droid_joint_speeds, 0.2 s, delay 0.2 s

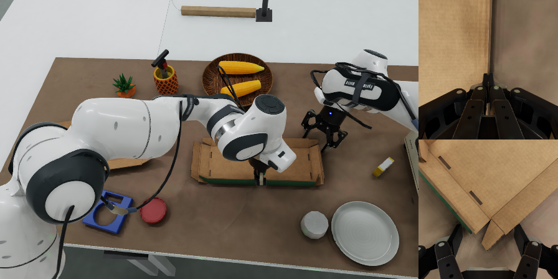R joints -7 31 14 -101 14 116 -139, 567 -230 12, -32 29 -90, 64 77 2, 73. L joints -3 30 -49 -111 21 125 26, 411 -42 38, -9 1 -100, -99 -6 9, 3. Camera -4 16 949, 52 10 -85, 10 -99 -6

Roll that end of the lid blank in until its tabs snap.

[-0.04, -0.28, -0.02, -0.43, 0.36, 0.38, 0.34, 0.34, 0.00, 0.00, 0.00, 0.00, 0.00, 0.00, 0.00, 1.00]
